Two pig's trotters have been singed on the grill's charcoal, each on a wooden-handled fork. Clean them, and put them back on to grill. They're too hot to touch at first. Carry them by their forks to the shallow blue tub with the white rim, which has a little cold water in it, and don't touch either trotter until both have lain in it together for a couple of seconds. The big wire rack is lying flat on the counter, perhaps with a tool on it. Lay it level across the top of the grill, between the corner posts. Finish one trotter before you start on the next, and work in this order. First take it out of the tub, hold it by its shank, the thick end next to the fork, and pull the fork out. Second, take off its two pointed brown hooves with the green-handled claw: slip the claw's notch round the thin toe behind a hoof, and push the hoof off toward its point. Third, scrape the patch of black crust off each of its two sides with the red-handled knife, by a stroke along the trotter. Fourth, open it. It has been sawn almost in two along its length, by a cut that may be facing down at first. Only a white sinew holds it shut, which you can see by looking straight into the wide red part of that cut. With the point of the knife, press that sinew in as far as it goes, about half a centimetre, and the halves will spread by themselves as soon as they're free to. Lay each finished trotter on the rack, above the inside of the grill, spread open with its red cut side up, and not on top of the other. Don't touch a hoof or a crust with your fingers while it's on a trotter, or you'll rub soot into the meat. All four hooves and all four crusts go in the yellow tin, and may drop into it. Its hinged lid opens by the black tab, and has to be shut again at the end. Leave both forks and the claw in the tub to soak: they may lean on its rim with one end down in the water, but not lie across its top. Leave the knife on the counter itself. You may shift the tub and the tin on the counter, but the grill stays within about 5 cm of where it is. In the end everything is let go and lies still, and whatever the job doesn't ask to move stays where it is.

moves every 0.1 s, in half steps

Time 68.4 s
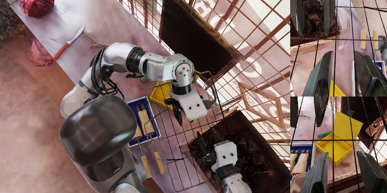C575 R545656266471535589595502530036e525629194 L531651270518573434405497470028e484631313

R499506499 L503478500500498494490
R501506499 L504478501500498494490
R501506499 L504478498498498493490
R501506499 L504478498500500492490
R501504499 L504478498500500492490
R501504499 L504478498498500493490
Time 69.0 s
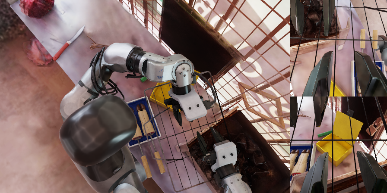C575 R545656266471535589595502530036e525629194 L531651270518573434404496471028e484631313

L506478500498498493490
L504478501500498494490
L504478501500498494490
L504478501500498494490
L506478500498498493490
L506478500498498493490
L503480500500500494490
L503482500
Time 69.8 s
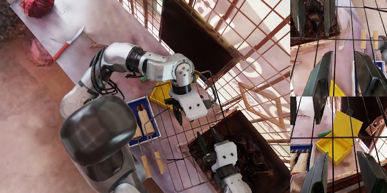C575 R545657266471535589595502530036e525629194 L531650270518573434405497470028e484631313

L503482500
L504484498500500494490
L504484498500500494490
L504484498500500494490
L504484498500500494490
L504484498500500494490
L503486500
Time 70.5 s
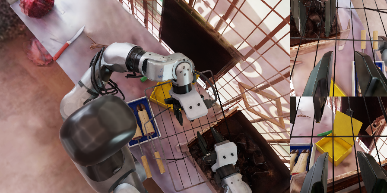C575 R545656266471535589595502530036e525629194 L532649270519573434405497470028e484630312

L501488499
L501492499
L501494499
L500494500
L500494500
R497502500500500500464 L500494500
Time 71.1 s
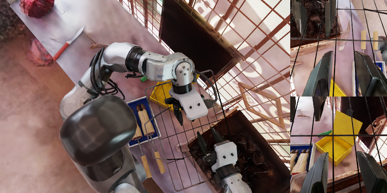C575 R545656266471535589595502530032e525629194 L532649270519573434405497470028e484630312

R499502499501500501464 L500494500
R500500500500500500474 L503494500
R500500500500500500474 L503494500
R500500500500500500474 L503494500
L503494500
L503494500
L503494500
L503496500
L503494500
L501496499
L501496499
L500496500
L501496501500498497514
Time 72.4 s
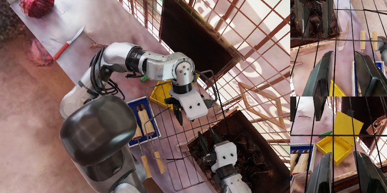C575 R545656266470534589595503530027e525629194 L532649270518572434405497470028e483630312

L503496500500498497513
L501496501500498497511
R500492503 L499504501
R500492503 L497506500
R500492503 L497506500
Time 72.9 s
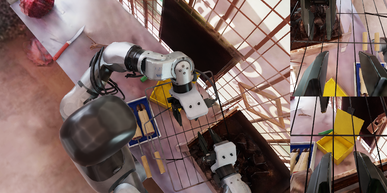C575 R545658266470536589595504530027e525629194 L532647270521572434405500470039e483629312

R501494501 L497506500
R501494501 L496484504
R501494501 L493460507
R513492485500516500490 L486456525497496503500
R526490467497532500490 L480466538495492503500
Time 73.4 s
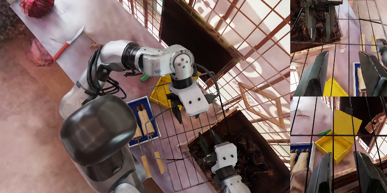C575 R546657264475535590597504525027e524629193 L531640272522570433405501469039e481626312

R529490459494538500490 L466488556490488499500
R523494465493534499490 L455502559487486497500
R520494472494528498490 L452512554486488498500
R520494472494528498490 L450514547486490498500e433522542
R521492470494528498490 L451512552486490498500e427522537
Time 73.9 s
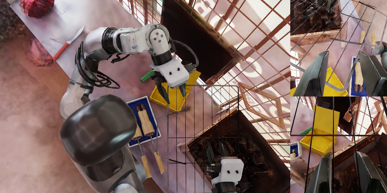C575 R551656257497539592600504501027e517630186 L523638284533564430409502459039e470629321

R521492470496526499490 L453514549484490499500
R521494470494526500490 L455518548484490499500
R521494468494530500490 L452512551483490498500
R519494469494528500490 L453510549484490497500
R523494465494532500490 L472508523490498499500
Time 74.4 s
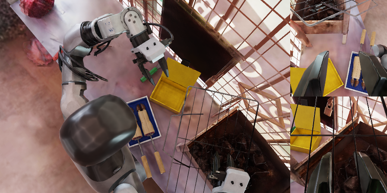C575 R557655249519543588597503477027e510631182 L513640299545553428415501448039e453635326

R529494459494538500490 L486506504
R533494451493544499490 L495508493497504503500
R534494453492542500490 L496510496498502506500
R537498453490542502490 L496510496498500506500
R541500454492544503490 L497510497498500506500
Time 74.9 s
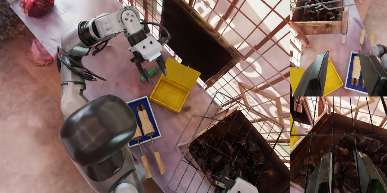C575 R563655241542548577587501451027e506630181 L512639299544552427414502449039e452635326

R548504452490544505490e504502501 L497510497498500506500
R550506453492544506490e514504505 L497510497498500506500
R552514453491544508490 L497510497498500506500
R551520454489542509490 L497510497498500506500
R542532465493532507490 L499508499498500506500
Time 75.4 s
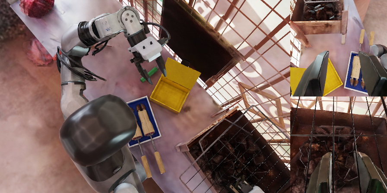C575 R574658231562557554566500425027e509630182 L512640299544553427414502449039e452635326

R532542473496524504490 L499508499498500506500e494492498
R517552483499514501490 L499508499e494492498
R509554492497508500490 L500508500
R503548500e504520496 L500510500496500504500
R503528497e504520496 L500506500
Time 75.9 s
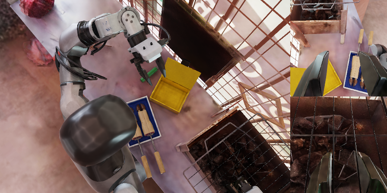C575 R577668229565559549559501420027e510631182 L511640298543553427414501450039e451634326

R503524497 L500506500
R502528491 L500506503
R504524496 L500506503
R501516501 L500508503
R501514501 L500508500
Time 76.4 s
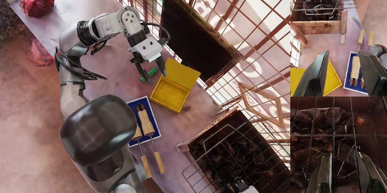C575 R577673228565560548558501419027e511633182 L512640299543553427414501450039e451634326

R503514503 L500508500
R504514501 L499508501
R503510503 L499508501
R501504501e500512497 L499508501
Re500512497 L499508501
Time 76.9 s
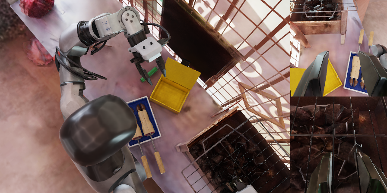C575 R577675228565558548559501419027e511634182 L512640299543553427414501450039e451634326

L500508500
R500504497 L500506500
L500506500e494494498
L500506500
L500506500
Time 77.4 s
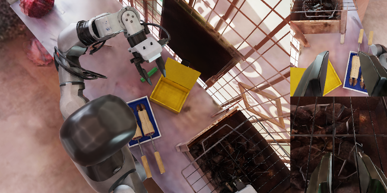C575 R577676228565559548559501419027e511635182 L511640299543553427414501450039e450633326

L500506500
hold
hold
R501504501
R501510501
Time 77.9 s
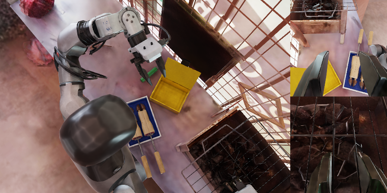C575 R577676228565559548559500419027e511635182 L512640299543553427414500450039e450633325

R500510500
R499514499
R500514500
R500514500
R500500500500500500490
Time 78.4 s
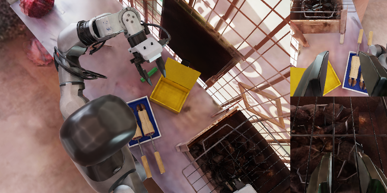C575 R578677228567557548559500419027e512635182 L512640299543553426414499449039e450633326

R500500500
hold
hold
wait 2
R500504500 L500522482500502500500
R500508500 L501546463500506500500
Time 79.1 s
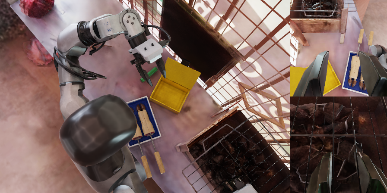C575 R578677228567557548559499419027e512635182 L512643298543553427414498449039e450634326

R500512500 L497560446501510499500
R497512500 L498538458501508496500
R496512499500500500514 L499538456501508496500
R494512498499500501512 L502544453500508497500
R494512498497500503510 L501558445500510497500
